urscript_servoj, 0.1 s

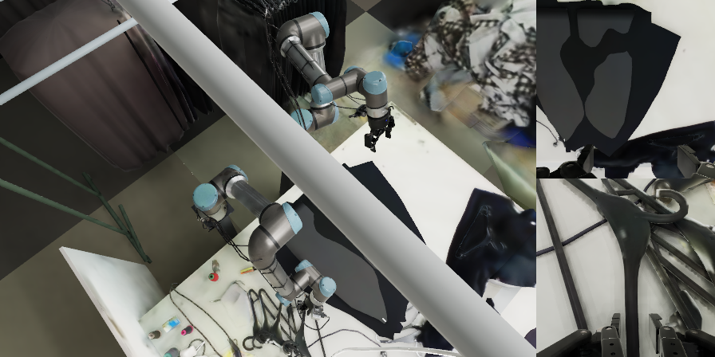R joints 91 -33 92 -156 -117 -130, 690 -279 39, 12 -45 -89, -79 -59 19, 33. L joints 73 -125 111 -103 -81 -15, 379 365 617, 48 2 -88, 0 100 2, 88. Camera 495 -356 1743, -26 23 -94, 67 75 0
servoj([1.5863, -0.5801, 1.6064, -2.7311, -2.0352, -2.2721]) # right
rq_move(158) # right
servoj([1.2701, -2.1873, 1.9427, -1.7977, -1.4122, -0.2598]) # left
rq_move(0) # left

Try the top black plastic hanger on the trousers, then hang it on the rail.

servoj([1.5808, -0.5657, 1.5999, -2.7435, -2.0348, -2.2781]) # right
rq_move(159) # right
